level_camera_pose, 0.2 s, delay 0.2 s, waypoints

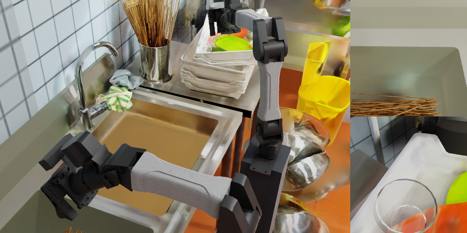R 186 824 1603, -21 51 83, 97 0 25, 74. L -246 789 670, -70 65 31, 40 0 92, 72. Camera 1287, 0 62 79, 100 0 0
R547706651479551583597500525074 L438697418430565531540500592072

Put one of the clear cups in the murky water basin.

R544702658478544587597500525074
